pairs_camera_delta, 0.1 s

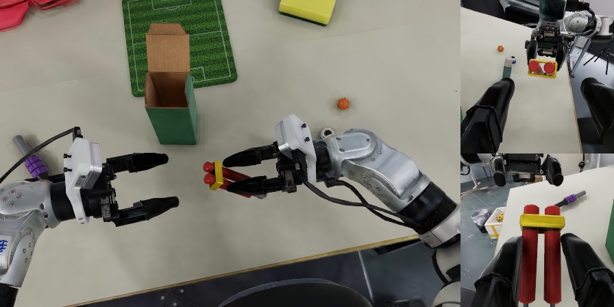R 4 31 565, -99 17 4, -12 -84 52, 33. L -87 34 530, 96 -20 19, 28 78 -56, 54. Camera 672, 0 -35 -94

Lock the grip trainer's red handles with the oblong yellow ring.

R: position x=+29 y=-16 z=+9 rotation rx=-1.6 ry=+5.9 rz=+8.0 grip=-2 | L: position x=-19 y=+1 z=+5 rotation rx=-1.5 ry=-5.6 rz=-9.1
